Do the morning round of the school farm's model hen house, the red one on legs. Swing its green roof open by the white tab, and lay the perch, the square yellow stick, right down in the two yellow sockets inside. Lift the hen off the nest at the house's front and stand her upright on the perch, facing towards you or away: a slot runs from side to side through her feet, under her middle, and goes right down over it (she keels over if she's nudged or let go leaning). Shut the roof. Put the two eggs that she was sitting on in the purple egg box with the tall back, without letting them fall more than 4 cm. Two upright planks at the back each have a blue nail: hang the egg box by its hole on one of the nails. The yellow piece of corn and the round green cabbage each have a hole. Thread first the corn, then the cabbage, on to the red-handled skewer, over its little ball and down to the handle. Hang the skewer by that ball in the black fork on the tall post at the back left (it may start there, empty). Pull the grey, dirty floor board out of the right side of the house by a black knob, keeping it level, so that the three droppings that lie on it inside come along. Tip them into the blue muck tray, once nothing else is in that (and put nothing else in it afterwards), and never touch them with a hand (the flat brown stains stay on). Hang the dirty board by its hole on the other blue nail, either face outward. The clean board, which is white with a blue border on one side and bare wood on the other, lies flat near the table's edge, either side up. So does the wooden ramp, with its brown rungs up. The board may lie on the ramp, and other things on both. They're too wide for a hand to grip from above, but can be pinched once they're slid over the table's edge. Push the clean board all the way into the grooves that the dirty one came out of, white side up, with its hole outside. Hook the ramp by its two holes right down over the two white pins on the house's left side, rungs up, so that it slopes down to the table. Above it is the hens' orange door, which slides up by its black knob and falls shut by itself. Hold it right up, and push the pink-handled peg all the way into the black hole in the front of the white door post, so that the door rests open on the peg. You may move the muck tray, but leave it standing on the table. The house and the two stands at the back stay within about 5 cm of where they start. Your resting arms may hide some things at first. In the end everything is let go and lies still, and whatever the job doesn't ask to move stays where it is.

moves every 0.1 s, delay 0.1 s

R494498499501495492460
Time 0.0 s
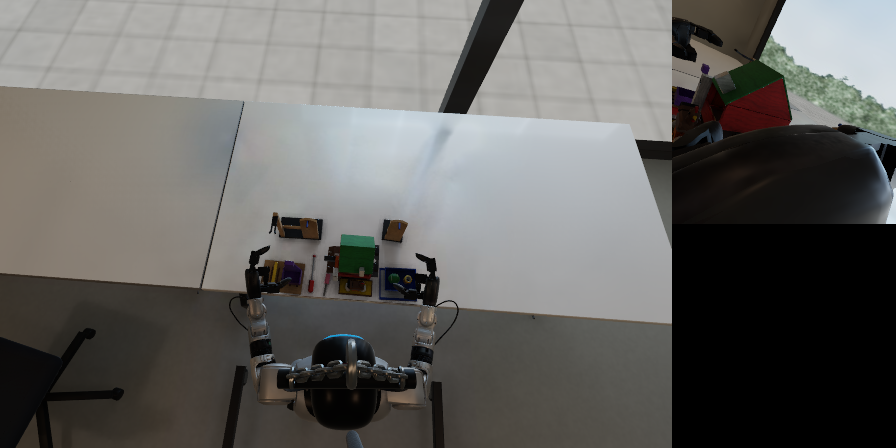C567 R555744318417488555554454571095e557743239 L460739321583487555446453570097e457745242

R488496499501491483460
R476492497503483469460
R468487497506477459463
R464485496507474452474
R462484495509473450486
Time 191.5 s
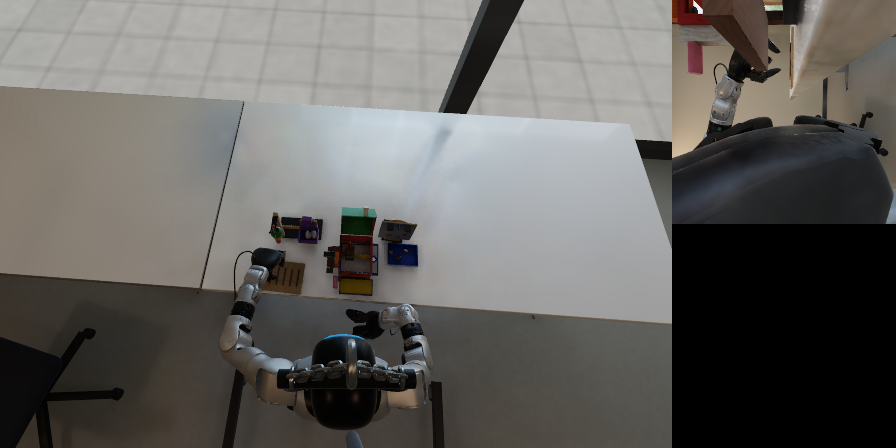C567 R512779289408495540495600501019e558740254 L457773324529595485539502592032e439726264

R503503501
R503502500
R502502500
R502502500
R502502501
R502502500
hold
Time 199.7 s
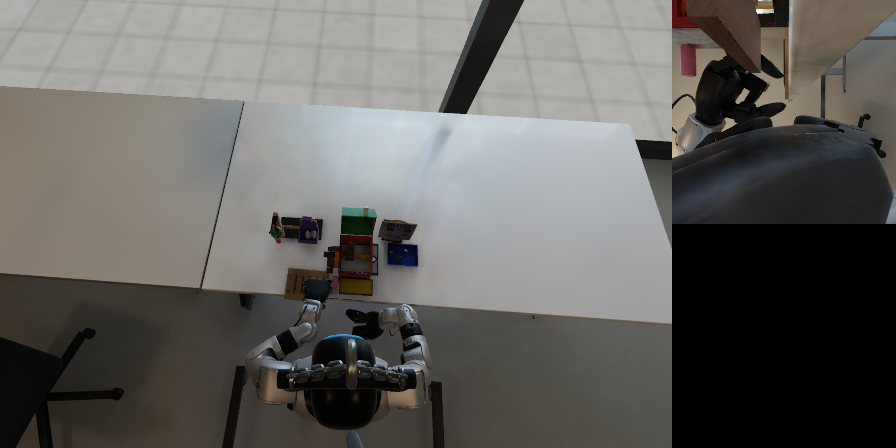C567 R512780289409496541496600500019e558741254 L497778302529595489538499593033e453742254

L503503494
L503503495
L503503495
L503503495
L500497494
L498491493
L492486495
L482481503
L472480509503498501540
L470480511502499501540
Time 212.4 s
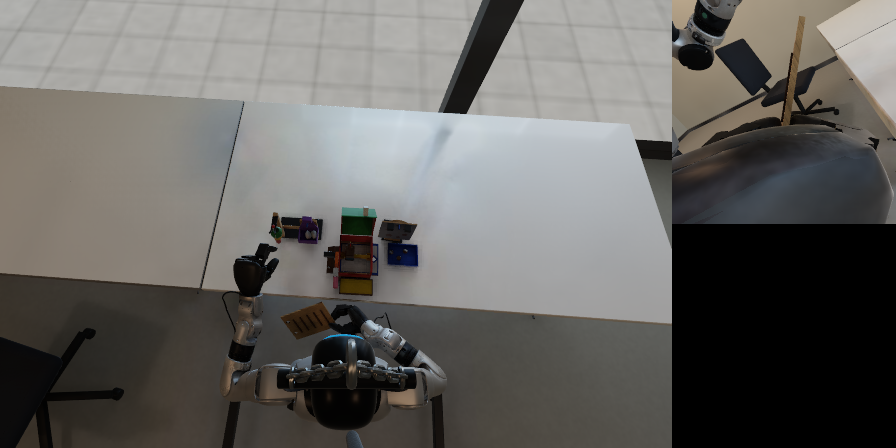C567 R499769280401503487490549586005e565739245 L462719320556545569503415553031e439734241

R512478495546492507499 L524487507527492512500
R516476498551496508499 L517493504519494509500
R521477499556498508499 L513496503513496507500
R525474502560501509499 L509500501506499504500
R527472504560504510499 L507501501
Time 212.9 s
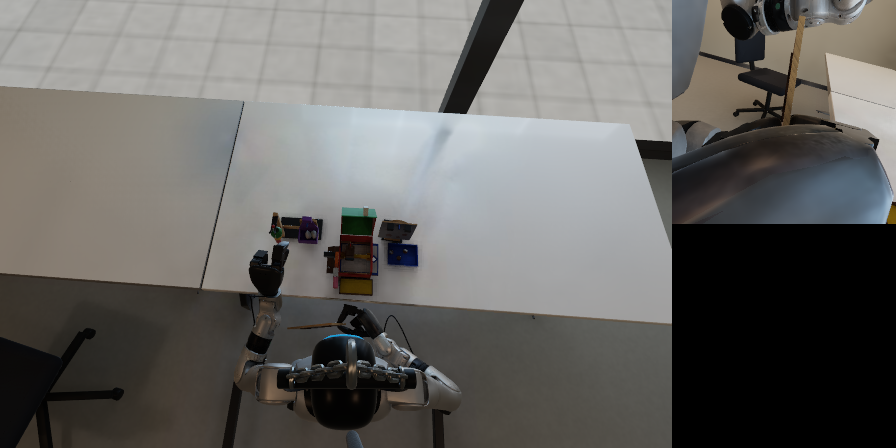C567 R507760280401508485484470594005e571735237 L471712323542518589512402514031e446740247

R529471507558508511499 L505502500
R529471510557511511499 L505502500
R527470517555517509499 L505503500
R525470523552522508499 L505503500
R519466533546529504499 L504502500
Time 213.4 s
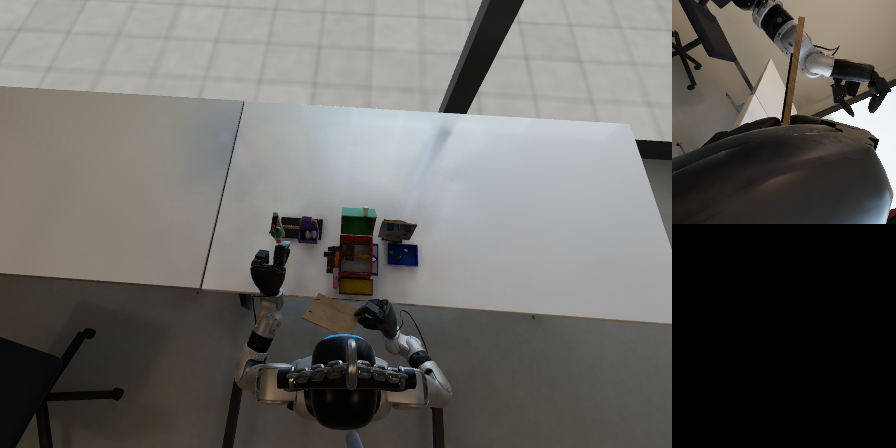C567 R517746287400499507504410543005e567738239 L472712323542517589513402513030e446740247

R513462542542535501499
R499460549528537497499e468515508
R487459551516536494499e461515509
R477464548500529491499
R471468545491522488499
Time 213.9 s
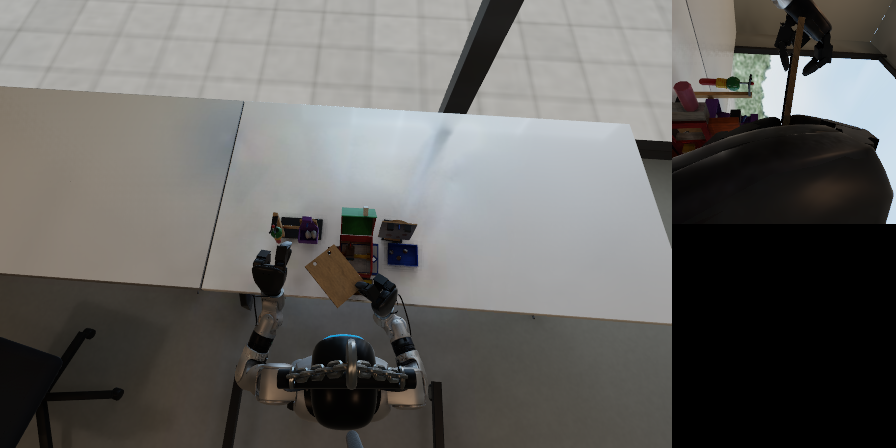C567 R518727307415485551510401487005e554744245 L473712323542518589514402513030e446740247

R469475534485513490499
R470481527484508491499
R481490514490504494499e487499509 Le502501499
R486493509494503495499
R491497503498501497499e500499505 Le501501499
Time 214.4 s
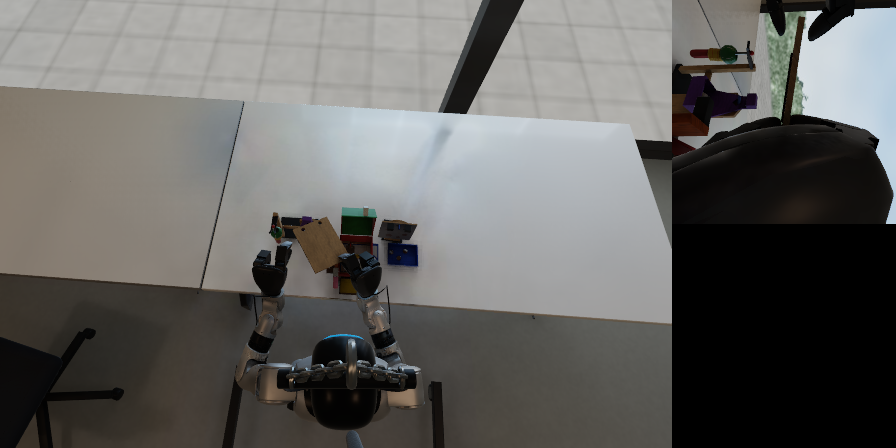C567 R508718321425505566499400506005e542745251 L473712323542517589513402513030e447740247

R490494505497501497499
R492496502
R495496501
R497498498
R498497498
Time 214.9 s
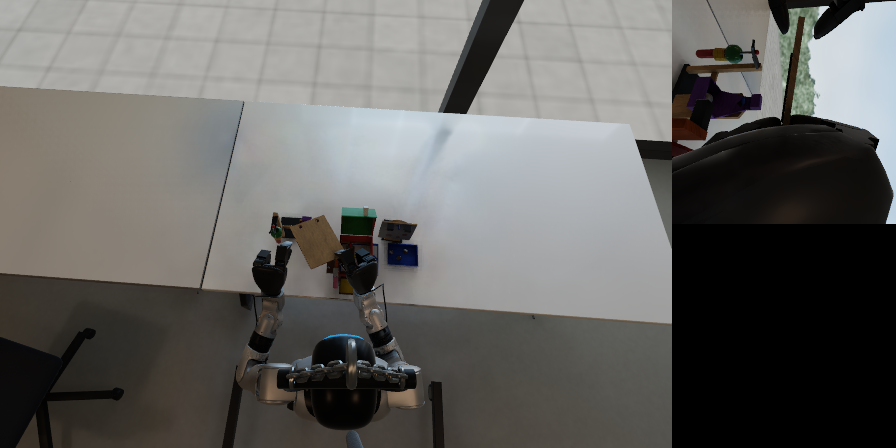C567 R506718323426511566496401511005e542745253 L473712323542518589513402513030e447740247

R497497498
R498497498
R498498499
R499498499
hold
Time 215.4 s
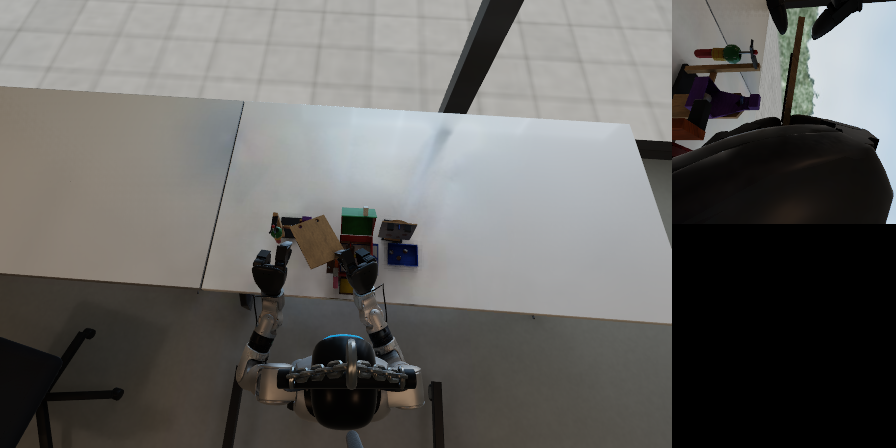C567 R506717322426510566496401511005e542745253 L473712323542518589514402513030e447740247

hold
hold
L502501505
L505502511
L508504515499501500500
L509505516
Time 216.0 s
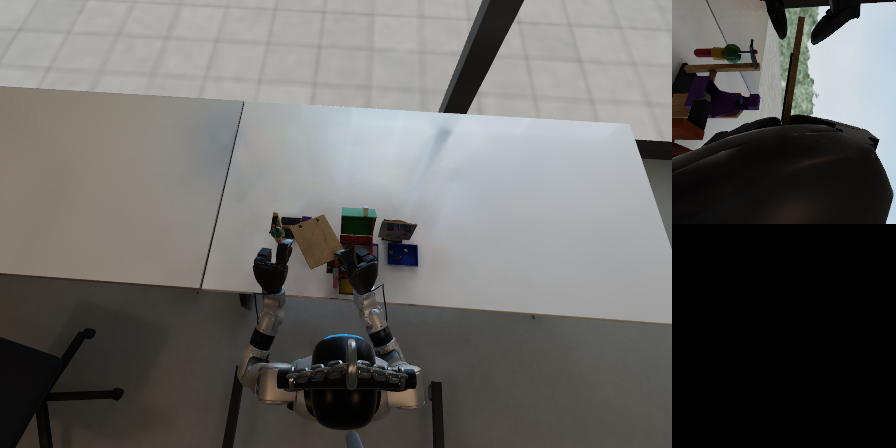C567 R506717322426510566496401510005e542745253 L473713325542518589513402513030e448740249

L506503510
L506502509500501499500
L506502508
L506501509
L505501506
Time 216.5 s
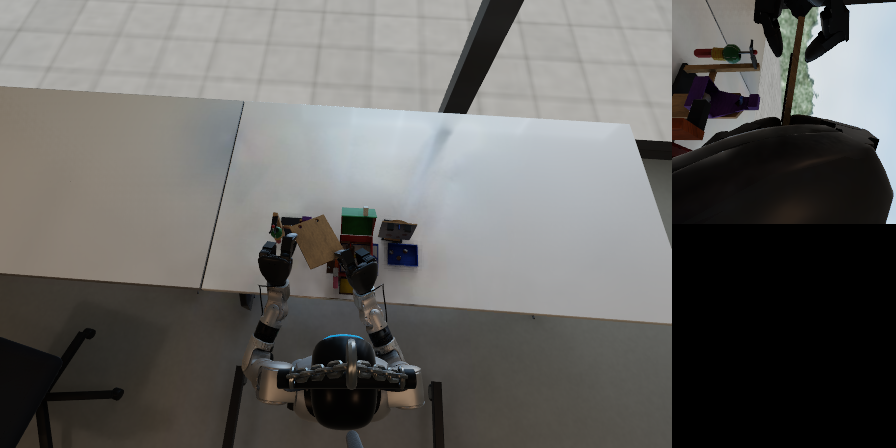C567 R506717322426510566496401510005e542745253 L476714330543519588513402515030e450741254

L505500506500502500500
L506499507
L507499508
L506500507
L504500504501501499472
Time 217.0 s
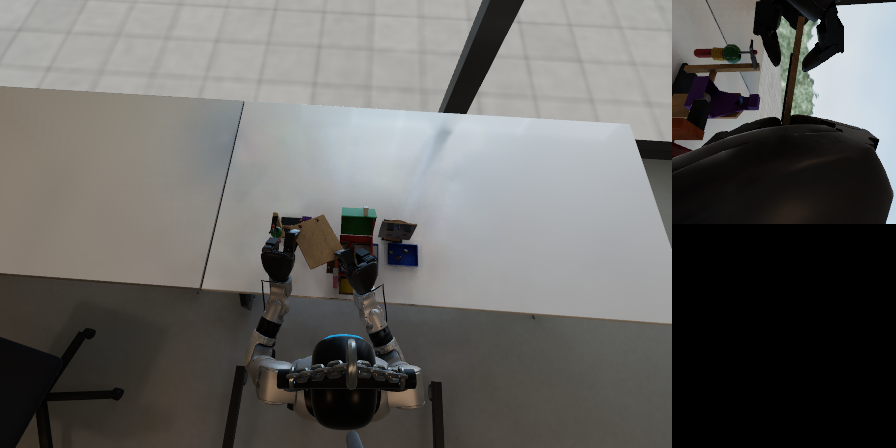C567 R506717322426510566496401510005e542745253 L477715333543520588513402515030e451740256

L503498502501501499472
L503497500501501499483
L503497500
L503497500
L503497500
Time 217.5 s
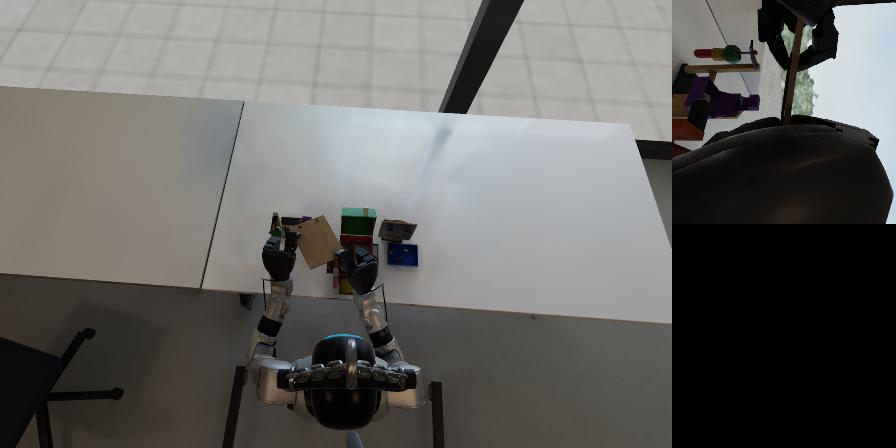C567 R505717322426510566496401510005e542745253 L477716333543519588513402515004e451740257

L503498500
L502498500
L502498500
L502499500
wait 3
R499501500500500500527
R499501500500500500527
R500501501500500500518
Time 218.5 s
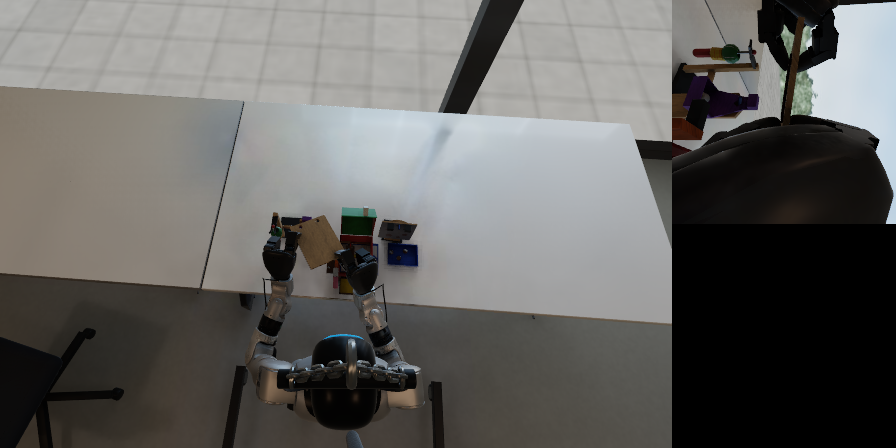C567 R505716322426509566496401510009e542745253 L479715333545519587512402515004e451740257

R501501501500501500513 L496499501
R501501501500501500509 L496500501
R501501500500501500507 L497500500
R501501501499500500506 L497500500
R500501501499500500506 L498500500
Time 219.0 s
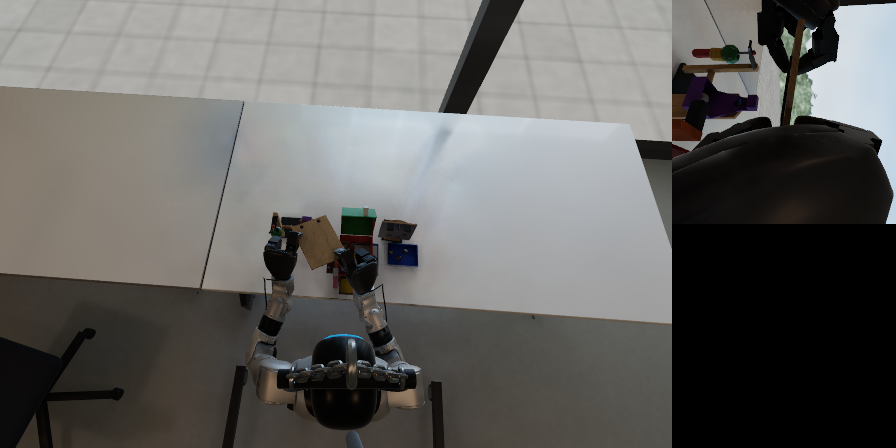C567 R505716322426509566496401509020e541745253 L479715333545519588512402515004e452740257

R500501500499500500505
R500500500500500500505
R500500500500500500505
R500500500500500501505
hold
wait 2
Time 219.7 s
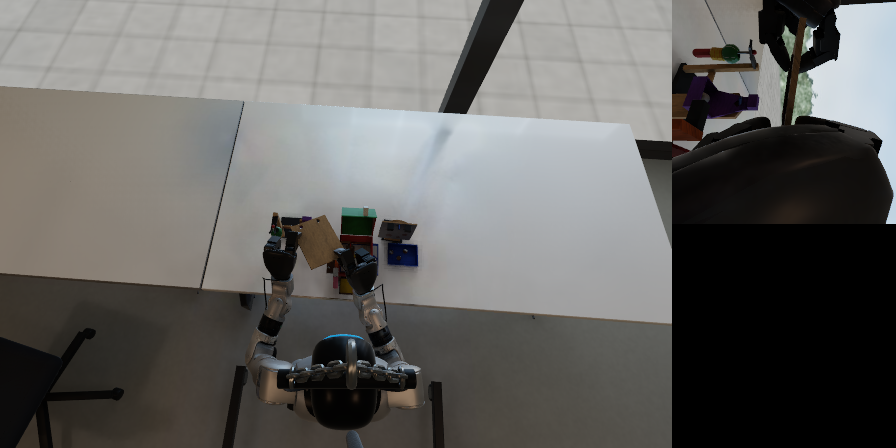C567 R505717322426510566496401510021e542745252 L478715334544519588512402515004e452740257

R509499492
R518499485
R525496479499499500500
R528495480498499501500
R536499485488498503500
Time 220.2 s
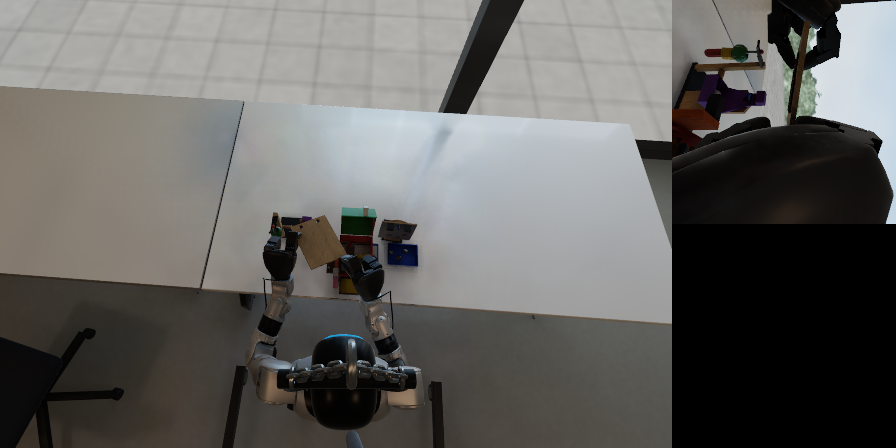C567 R511718317426512566495401512021e546745247 L478715334544519588512402515004e452740257

R543505490478497504500
R555510492467496506500 L497504496500501491500
R563513491461496507500 L493508492500501482500
R569515490458497508500 L488513485498502466500
R570516488458498508500 L485515480497502455500
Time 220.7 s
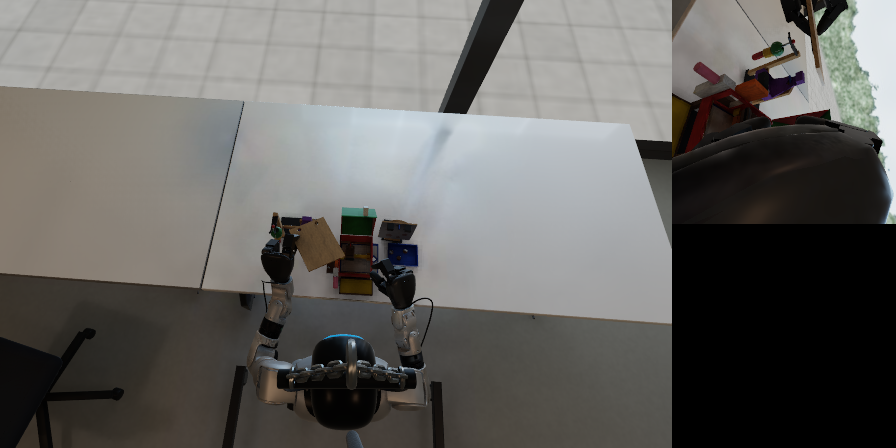C567 R530724312423531555499412548021e556744237 L477717332546516587504401516004e453741255

R570517486458500508500 L485518476493503447500
R571517485458501509500 L485519474490505445500
R568516485459504508500 L489520474486508446500
R565514484461505508500e531467500 L492520474483510447500
R555509485467506507500 L496521475481513447500
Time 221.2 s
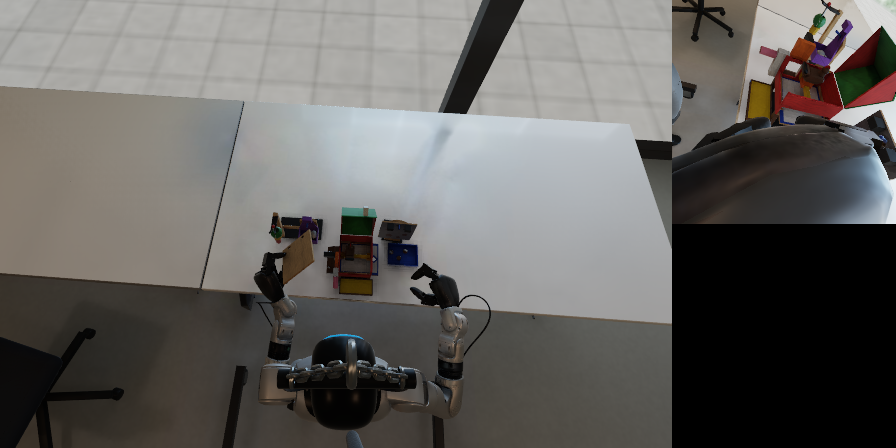C567 R561734304416550524507467594021e573733232 L467727321552493585432436536004e463747240

R548506486472506506500 L498522475479514448500
R535502489481505505500 L503523476478517448500
R527499492486505503500 L506524476478518448500
R517497496493504501500 L511526477478520448500
R511495499498503500500 L513527478478520448500
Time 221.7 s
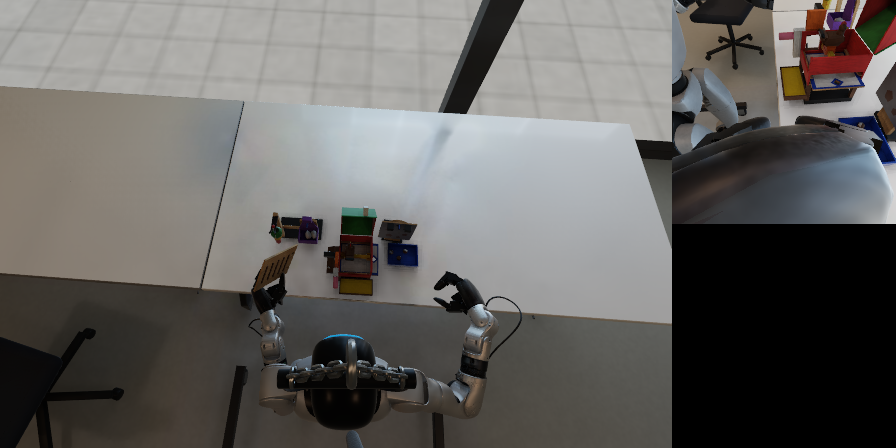C567 R575738298413548510512501599022e580724233 L462736313557482580419506559004e468747232

R507494500 L518527481478521448500
R506494500 L521528482477521447500
R506494501 L527529485477521446500
R506494501 L531528487477521446500
R505496500 L534526493478519451500e491500517
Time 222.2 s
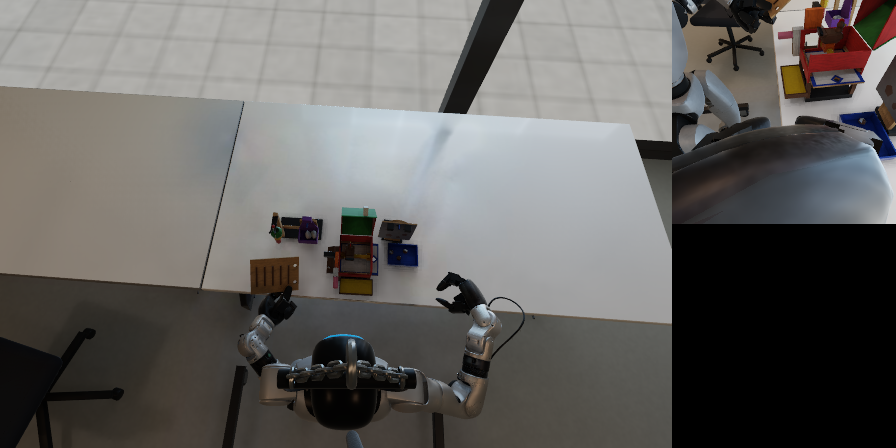C567 R577738298413548510514504599022e580723233 L466750307559467574467573559004e468748238

R503497500 L537523496479518455500e487498513
R502498500 L535517500482514464500
L534512503485512470500
L527508503489509479500
L523508502491507484500
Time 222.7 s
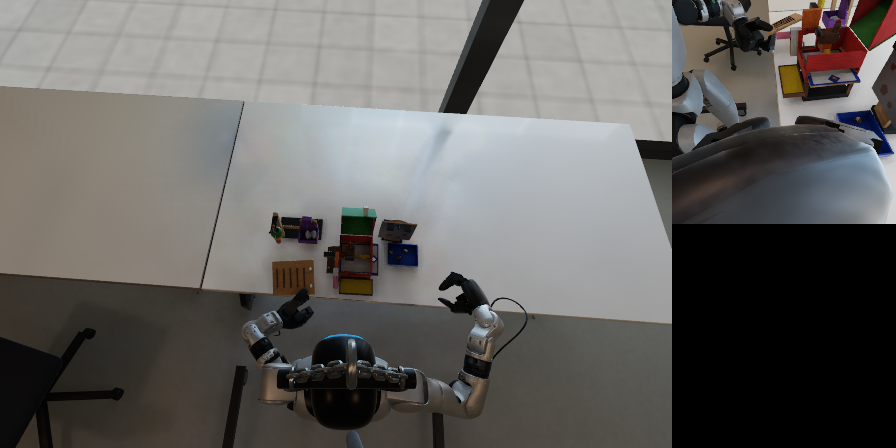C567 R578737298413548511515503599022e581722233 L480762306552458574529590531004e464747246

L518506501493506487500
L517504502493505488500e492498505
L512503500495504492500e493498501
L509500500498502494500
L507499499499502496500
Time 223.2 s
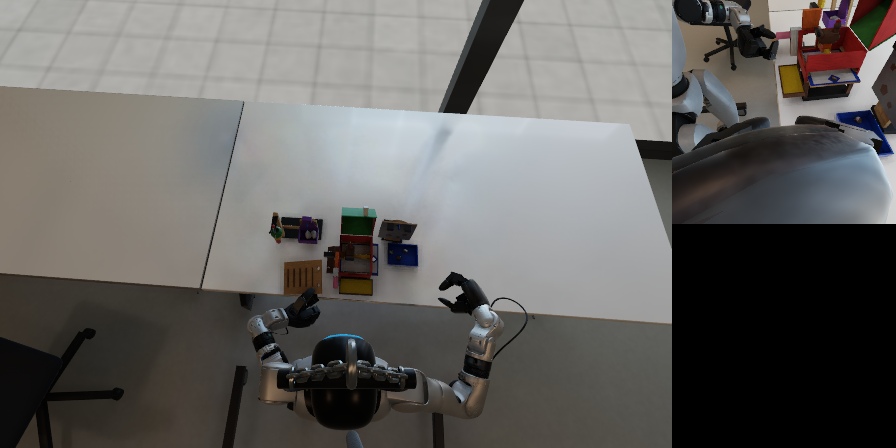C567 R578736298413548511515503599022e581722233 L485765307551458575542588521004e462746249

L505499499
L504499498
L504498499
L503498499
L503500499
